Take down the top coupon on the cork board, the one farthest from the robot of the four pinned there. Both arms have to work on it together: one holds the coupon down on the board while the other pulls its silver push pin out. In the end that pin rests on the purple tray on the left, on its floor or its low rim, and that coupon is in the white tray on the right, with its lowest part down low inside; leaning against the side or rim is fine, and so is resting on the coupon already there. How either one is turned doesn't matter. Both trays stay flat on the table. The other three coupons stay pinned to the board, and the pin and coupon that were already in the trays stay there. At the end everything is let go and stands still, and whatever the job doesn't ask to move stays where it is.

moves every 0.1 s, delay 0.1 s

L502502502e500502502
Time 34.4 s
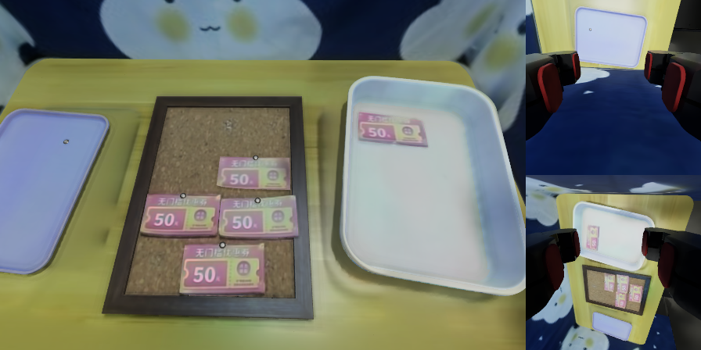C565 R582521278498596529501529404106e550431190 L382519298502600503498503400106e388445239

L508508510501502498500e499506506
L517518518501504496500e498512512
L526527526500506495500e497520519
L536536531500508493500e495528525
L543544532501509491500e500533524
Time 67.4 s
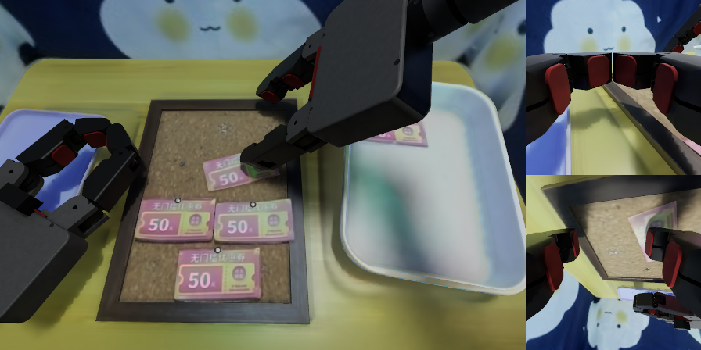C565 R499600327448582524479515403106e561465249 L438593319542508590590506458002e385572152

R499500507500498500500 L469502495498491499500
R498500508e506507506 L469502496498491499500e509491485
R498500508501498500500 L469501496498492500500
R500501507 L469501496498492500500
R499501507501498500500 L469502497498492500500
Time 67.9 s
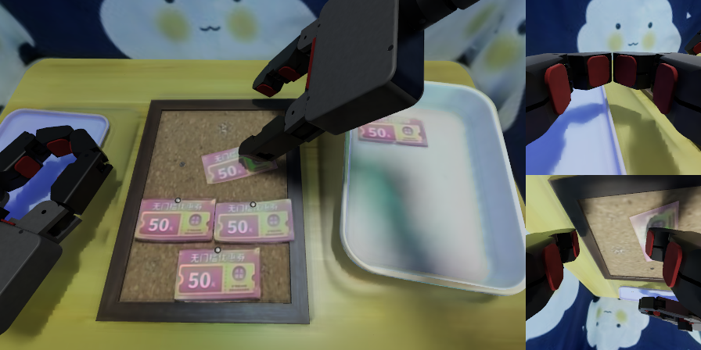C565 R498600330447582523481515403106e562468251 L423594317527511596596504472002e393568144

R498500507 L471502497498492500500e510493492
R499500508501498499500 L471502497498492500500e508494493
R499500507 L475501498499494500500
R499501506500498500500 L479500499499495500500
R500500505 L484500499500496500500
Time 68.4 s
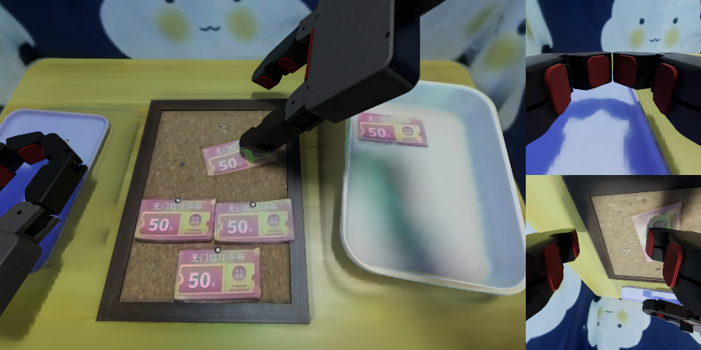C565 R498600335447582523484517403106e562472253 L410596316515515598599503484002e398564141

R500501503500499500500 L488499499500497500500
L493498499
L498499499
L498498500
L498498500
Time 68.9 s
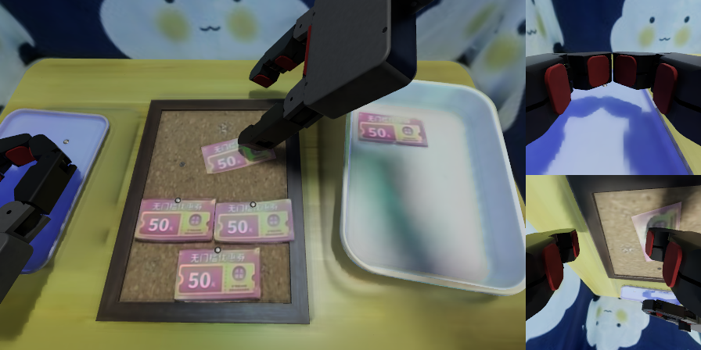C565 R497600336446581522485516403106e562474254 L405597316512515598599503488002e401563141

L498498500
L498498500
hold
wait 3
L507502502500502500500e500502503
L529507509499507499500e497509512
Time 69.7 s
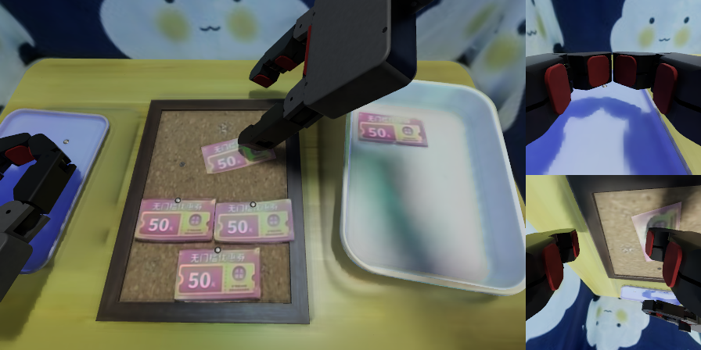C565 R497600336446581522485516403106e562474254 L406596316512515598599503487002e401564142

L555511517499514498500e493517525
L576510521500520498500e490523537
L589503521502524496500e487526548
L592494516503527496500e486524555
L588480509505528497500e486520559
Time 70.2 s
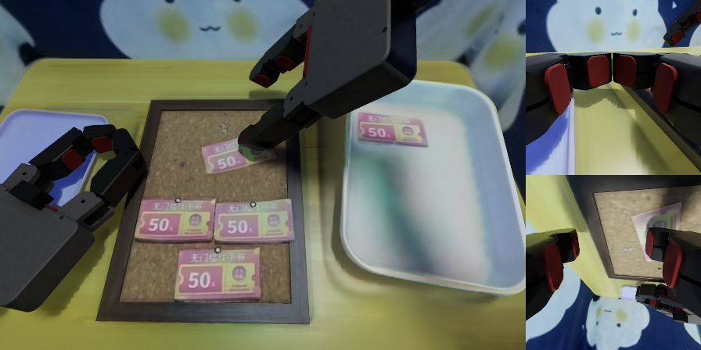C565 R497600336446581522485516403106e562474254 L442602323544515589590499455002e397573158

L579469503507527497500e485514560
L565462496508525497500e486509556
L549459492509521497500e489504549
L532463493508515497500e491501538
L517477495505509498500e495500522
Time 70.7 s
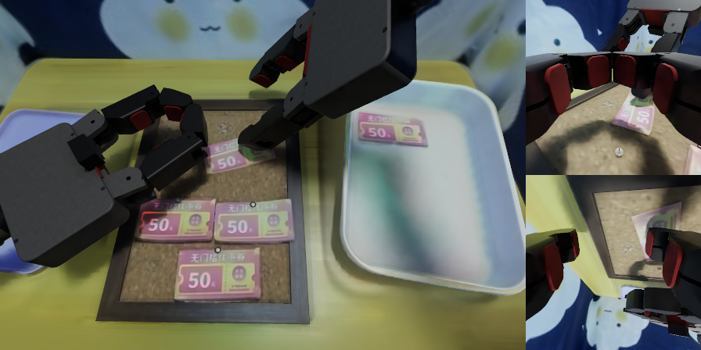C565 R497600336446581522485516403106e562474254 L476584323578501562562504422002e390579185

L506491498502504499500e498500509
L501498500
hold
hold
hold
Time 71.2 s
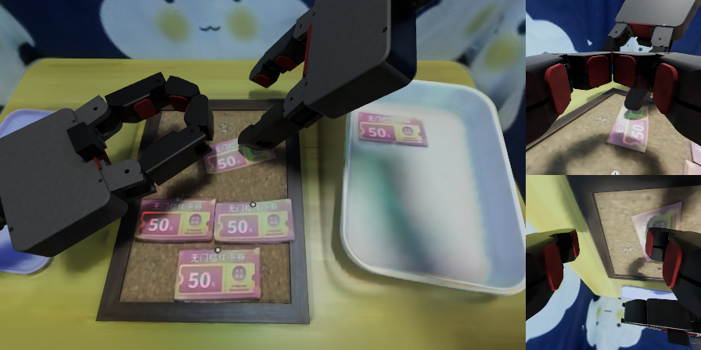C565 R497600336446581522485516403106e562474254 L479580322582498557557505418002e389579191

R501496500 L501501499500500501540
R501492500 L501503499500501501540
R503483500 L502506498499503500540
R505475500 L503507498499504500540e482500511
R510462498 L504509497500505501540e479499513
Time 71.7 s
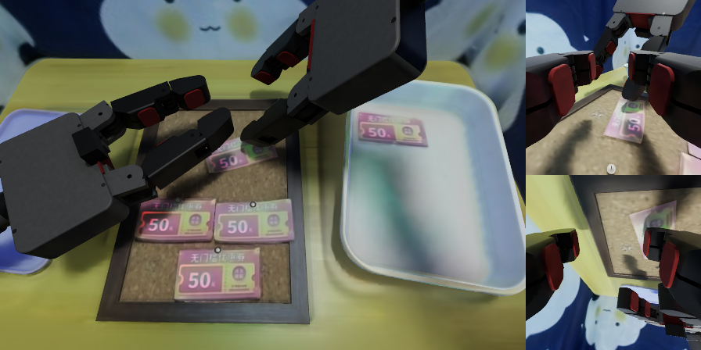C565 R499596335447582522486517402106e562471252 L480583321584499555555504417075e387579193

R514452496500500499500 L503511498500505502526
R524449486499499496500 L504512497499506501507
R533447478498499494500 L505512496499506501500
R540452471498499493500 L505512496500506501500
R542458468498499493500 L505512496500507501500
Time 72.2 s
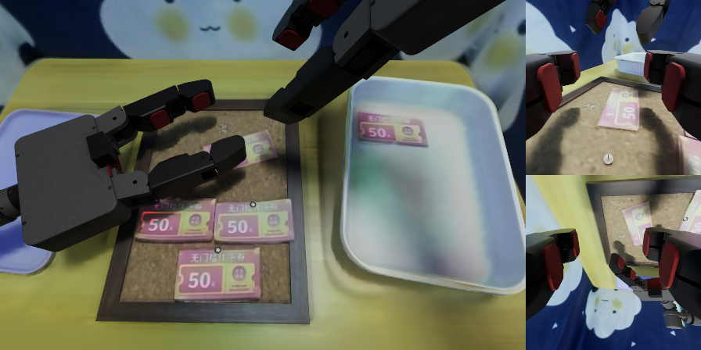C565 R511572328452586520489516402106e565454243 L482589319589502546546505411106e381578201

R542459466497499492500 L505512496499507501500e489493523
R543461465497499491500 L505512497499506502500
R544462464497499491500e493478470 L504511498500506502500
R544464464497499491500e492482472 L504511497500506501500
R540466467498499492500 L504509497500505501500
